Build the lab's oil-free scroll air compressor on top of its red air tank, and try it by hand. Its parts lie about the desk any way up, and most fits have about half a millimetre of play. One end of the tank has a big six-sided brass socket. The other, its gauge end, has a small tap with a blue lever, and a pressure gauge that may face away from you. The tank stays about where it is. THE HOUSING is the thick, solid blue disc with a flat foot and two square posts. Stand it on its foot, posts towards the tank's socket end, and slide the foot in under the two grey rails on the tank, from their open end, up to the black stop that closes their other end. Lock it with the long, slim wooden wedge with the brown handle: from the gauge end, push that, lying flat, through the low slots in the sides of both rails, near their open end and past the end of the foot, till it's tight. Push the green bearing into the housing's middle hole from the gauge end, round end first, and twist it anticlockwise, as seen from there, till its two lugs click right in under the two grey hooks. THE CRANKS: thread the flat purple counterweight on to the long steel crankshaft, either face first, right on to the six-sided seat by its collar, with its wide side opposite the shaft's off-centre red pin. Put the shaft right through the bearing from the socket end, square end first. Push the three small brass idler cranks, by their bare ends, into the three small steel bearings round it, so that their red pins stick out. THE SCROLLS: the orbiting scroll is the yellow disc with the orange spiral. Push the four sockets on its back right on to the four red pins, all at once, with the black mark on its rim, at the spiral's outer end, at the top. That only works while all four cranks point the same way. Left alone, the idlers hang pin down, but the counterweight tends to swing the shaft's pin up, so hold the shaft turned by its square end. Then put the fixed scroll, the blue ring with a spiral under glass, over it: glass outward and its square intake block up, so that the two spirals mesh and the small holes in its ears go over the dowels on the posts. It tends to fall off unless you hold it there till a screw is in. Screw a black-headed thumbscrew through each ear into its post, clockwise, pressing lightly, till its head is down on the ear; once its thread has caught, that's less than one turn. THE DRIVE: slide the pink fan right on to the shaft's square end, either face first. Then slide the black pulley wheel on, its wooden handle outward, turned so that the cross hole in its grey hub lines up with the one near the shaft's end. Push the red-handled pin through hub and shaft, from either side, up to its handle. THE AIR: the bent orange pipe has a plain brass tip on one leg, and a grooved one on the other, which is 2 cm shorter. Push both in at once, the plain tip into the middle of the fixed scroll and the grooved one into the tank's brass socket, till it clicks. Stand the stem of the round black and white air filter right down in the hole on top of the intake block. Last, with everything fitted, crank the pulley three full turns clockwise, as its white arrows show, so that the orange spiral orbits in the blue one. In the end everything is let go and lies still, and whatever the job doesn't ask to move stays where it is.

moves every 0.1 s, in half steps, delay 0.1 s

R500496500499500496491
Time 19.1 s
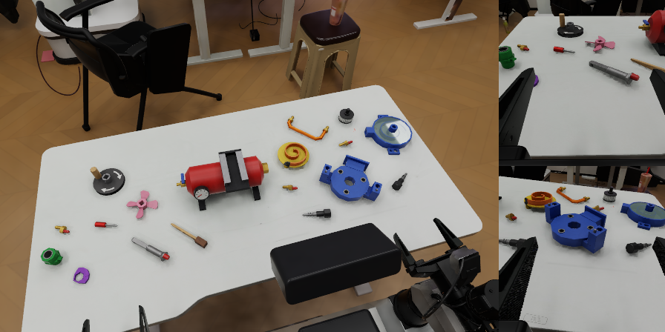C555 R591666326465497594594491534094 L435670280473497596596501527094

R499492502497500491491
R497484503494498484494
R497480503494498479500
R496474507492496472500
R495470511489496466500
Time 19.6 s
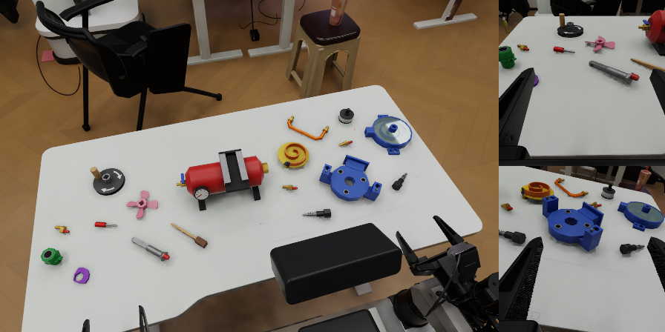C555 R590663327465505594591480535086 L435670280473497596596501527094

R490468514488492463500
R491468516487492465500
R490470520487490465500
R487472521487490465500
R484476525487486465500
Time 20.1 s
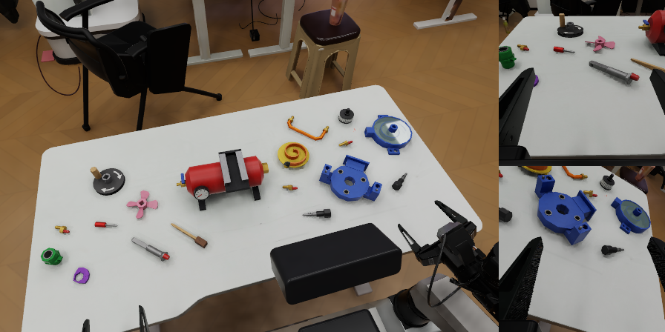C555 R588656331463527589575453546086 L435670280473497596596501527094

R490476528489490466500
R487478530489486466500
R485480529489486467500
R490482535488490469500
R480484532489482467500
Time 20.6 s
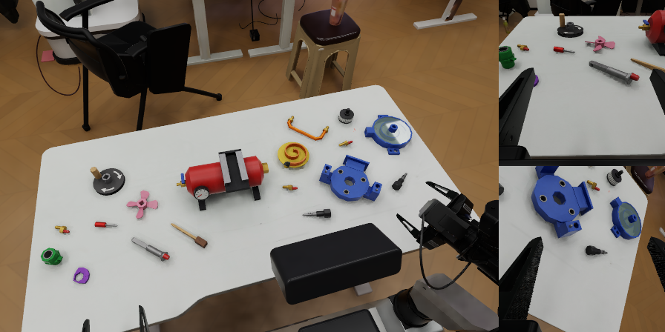C555 R585652337465546582553438558086 L435670280473497596596501527094

R482488534489482467500
R479492535489482467500
R478494537486480469500
R477496537486478469500
R478498537488480471500
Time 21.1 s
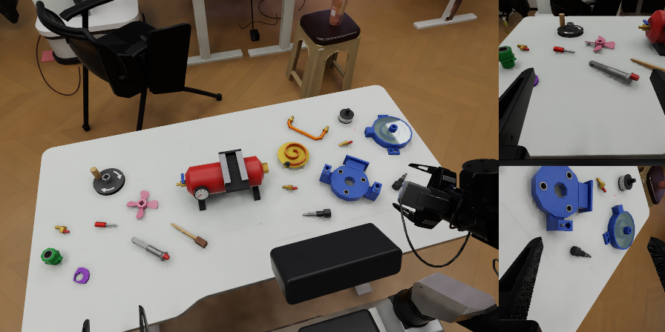C555 R581650344467561572526433569086 L435670280473497596596501527094

R478502537488480471500
R478506539488478471500
R475508541488476471500
R476510539487476473500
R476512539487476473500
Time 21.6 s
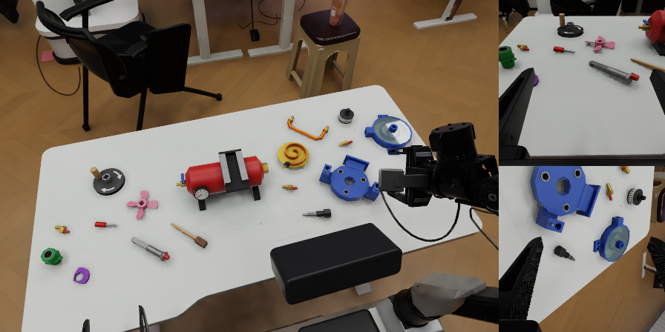C555 R576651353472576559494437578086 L435670280473497596596501527094

R476516539487474473500
R474520538487474473500
R475524536487474475500
R475526536486474477500
R475530536486474477500
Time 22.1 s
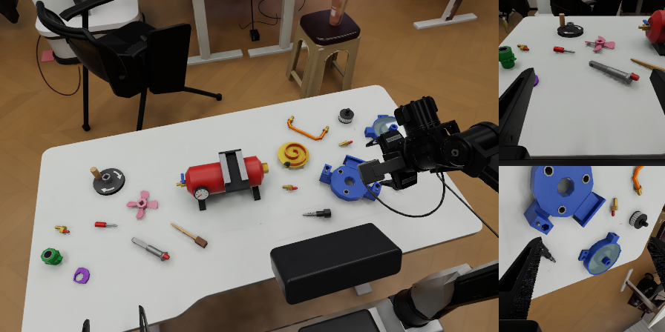C555 R571656362480588543459452578086 L435670280473497596596501527094

R475532536486472477500
R474536532485470479500
R476538532485472479500
R477542529485472479500
R477544529485470479500
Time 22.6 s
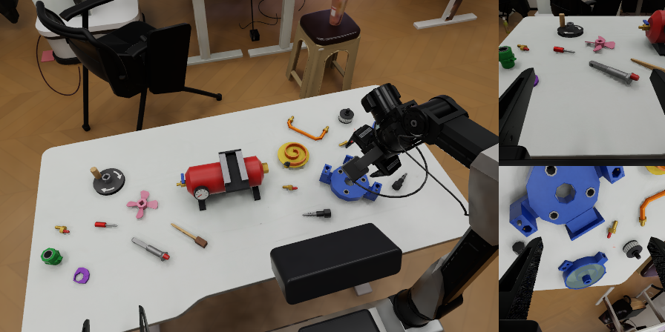C555 R566663368488595530435469570086 L435670280473497596596501527094

R476548526483470480500
R476550526482472482500
R478554525482470482500
R481554522484472485500
R488538513490484491500
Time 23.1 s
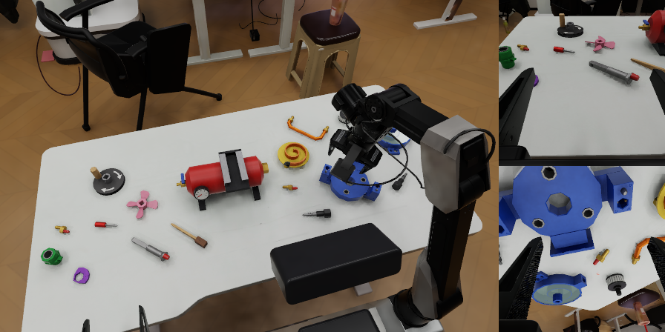C555 R561675374498599515415490552086 L435670280473497596596501527094

R491532510492488493500
R491528508493486494500
R491530508493488494500
R494526505493492494500
R496520505
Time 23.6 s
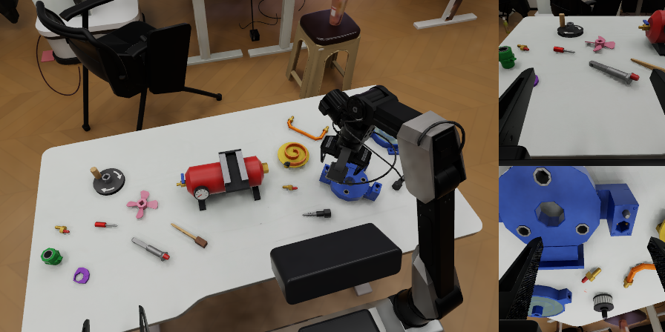C555 R559683376503600507409500542086 L435670280473497596596501527094

R497516503
R499516504
R499518502
R499520502
R499518502
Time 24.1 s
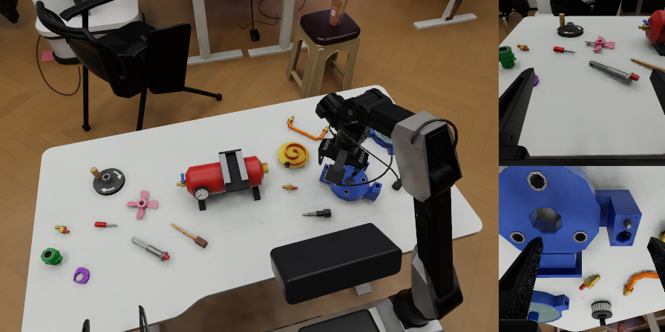C555 R558686376503600507409500541086 L435670280473497596596501527094

R499512502
R499506502
R499504502
hold
hold
hold
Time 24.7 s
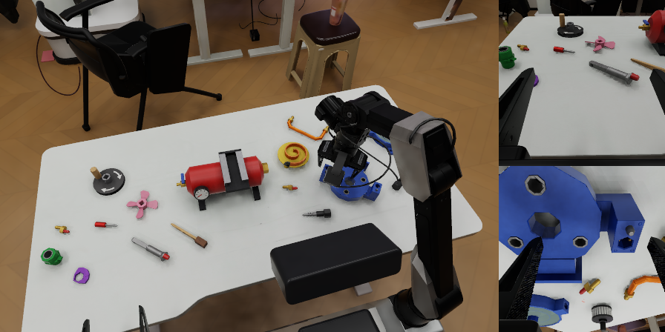C555 R558687376503600507409500541086 L435670280473497596596501527094

hold
hold
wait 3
R501518502
R501532502
R502536499
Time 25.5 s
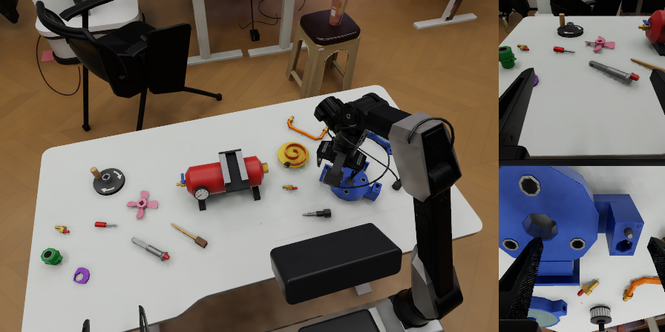C555 R558690377503600508409500541086 L435670280473497596596501527094

R502530499
R502520501
R502516501
R502516501
R502516501
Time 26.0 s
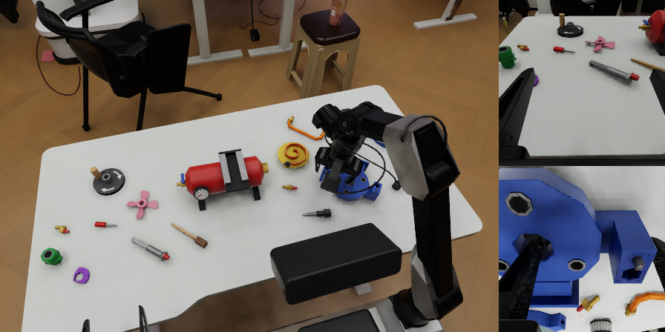C555 R558696377503600507409500541086 L435670280473497596596501527094

R502516501
R502516501
R502512501
R502506501
hold
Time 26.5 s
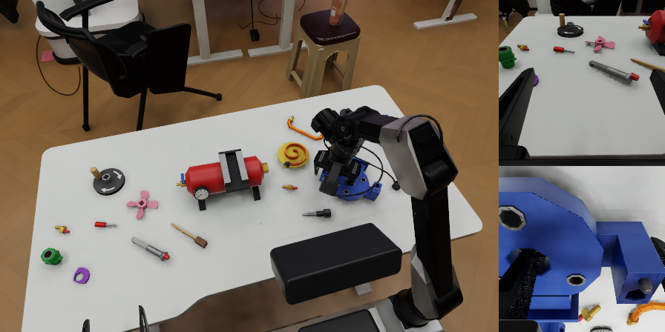C555 R558699377503600507409500541085 L435670280473497596596501527094

hold
hold
R501500502500500500460
R502500501500498500460
R500500500500500500460
R500500500500500500460
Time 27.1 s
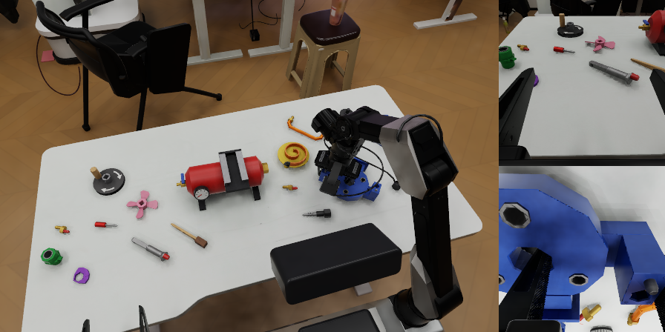C555 R558699377504600507408501540068 L435670280473497596596501527094

R500500500500500500460
R500500500500500500460
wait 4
R500486500
R500472500
R494454500501504504490
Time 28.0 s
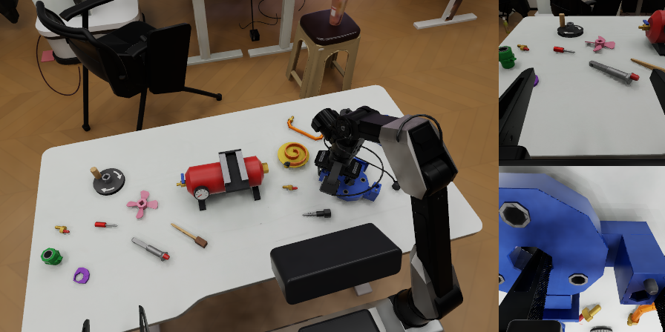C555 R558698377504600506408501540067 L435670280473497596596501527094

R486440504505508510490
R472440510511516520490
R461446511513522527490
R453454511514524531490
R452456513513522533490
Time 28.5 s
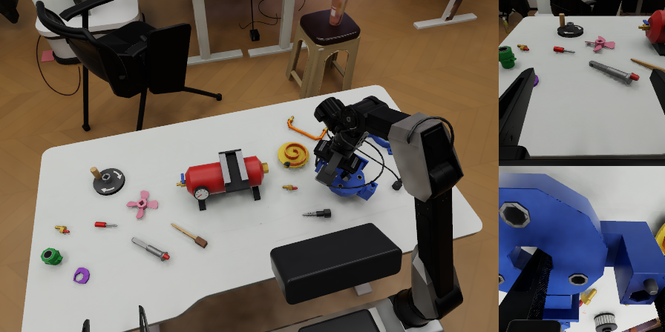C555 R553689378492599509416488552067 L435670280473497596596501527094

R452456509509520532490
R450456506509520532490
R448454505509520534490
R446452505506518535490
R448448505504518537490
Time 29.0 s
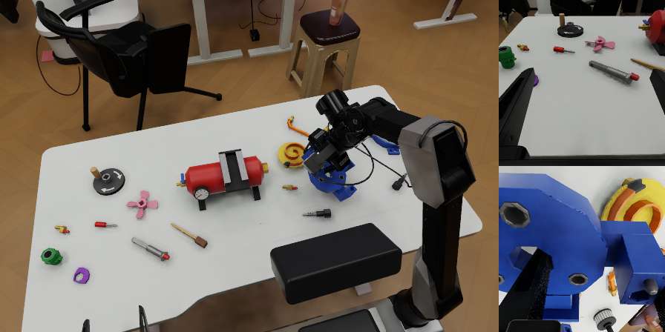C555 R541681381466592519437463568067 L435670280473497596596501527094

R446448505503518538490
R448444501503516538490
R446444499501512538490
R445440496499512539490
R445440496498512541490
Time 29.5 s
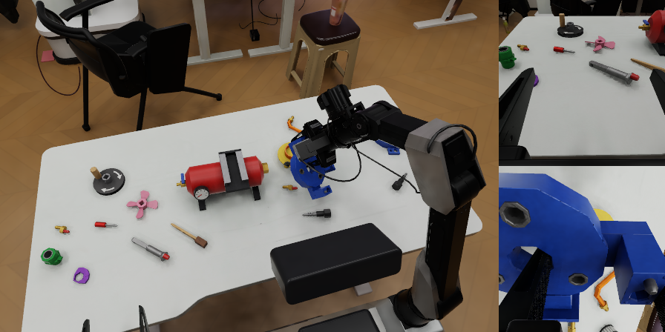C555 R529672381443579523463450578067 L435670280473497596596501527094

R446436492496508541490
R447436490496506541490
R447434488494504540490
R446434484492502541490
R447434480490500541490
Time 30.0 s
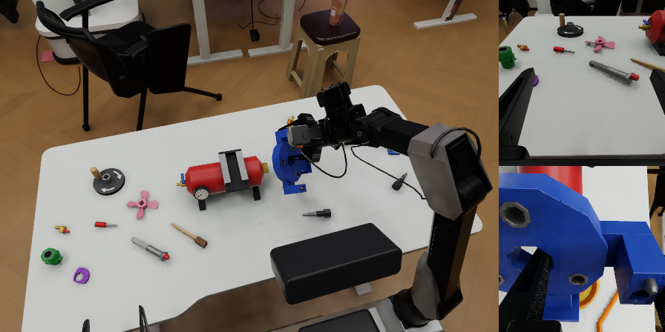C555 R516662380423559522487451586067 L435670280473497596596501527094

R449434476489498538490
R450436473487496538490
R450436471486492540490
R454442465485490537490
R456446464483488535490
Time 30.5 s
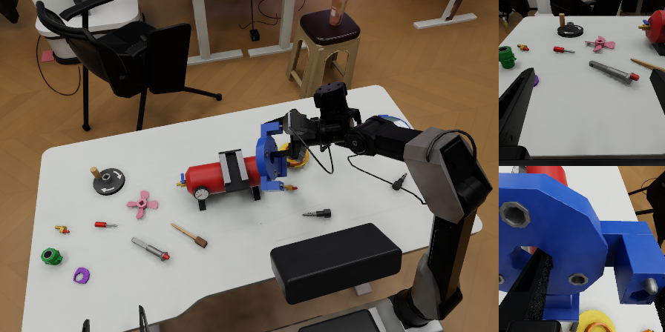C555 R505651374408537513499464593067 L435670280473497596596501527094

R456454460480484532490
R456460458481482530490
R457472456477482527490
R457478454478480525490
R458492452477476520490
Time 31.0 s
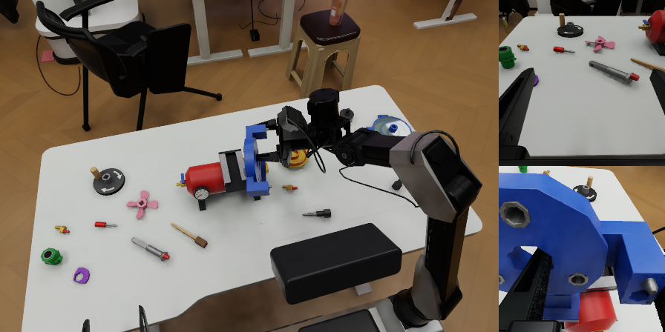C555 R495646365401516495493486599067 L435670280473497596596501527094

R460504453478474518490
R474502467488484511490
R483510480494490507490
R487508488496492507490
R487512488496490507490
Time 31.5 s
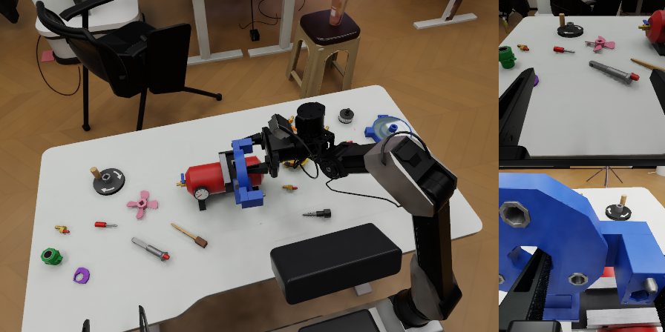C555 R489650359402507482482498598067 L435670280473497596596501527094

R487512488494492505490
R492504493499496504490
R495496496503496505490
R496496499505498506490
R498496501505498506490
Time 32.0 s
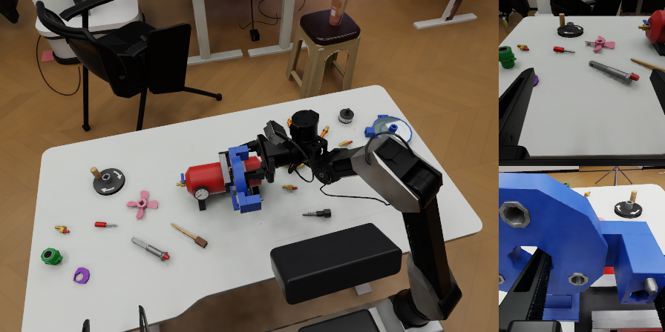C555 R488656359403506478478503597067 L435670280473497596596501527094

R498498501
R498496501
R498492499
R499492498
R501492498
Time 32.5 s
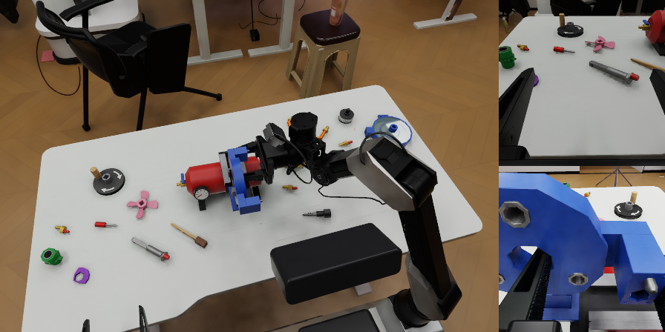C555 R487658359403505477477501597067 L435670280473497596596501527094

R501492498
R499492498
R499492498
R501492498
R500492500
R500492500
R498494499
R500494500
R500494500
R500496500
R500496500
R500496500
hold
R501500504
R502504509502500501490
R501506511
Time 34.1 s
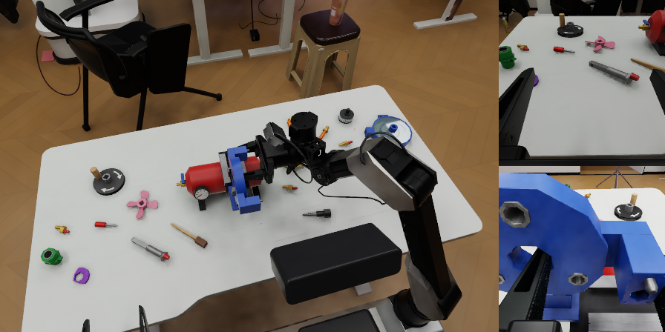C555 R487657359403504476476500597067 L435670280473497596596501527094

R502508509
R501508504
R499506502
R499506502
R499506502
R499504502
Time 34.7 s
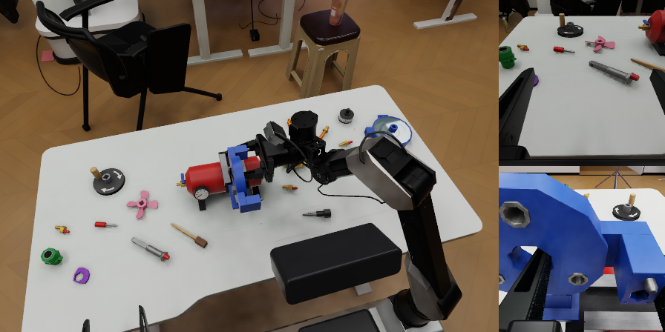C555 R487657360403504477477500597067 L435670280473497596596501527094

hold
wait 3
R501502502502500501490
hold
hold
hold
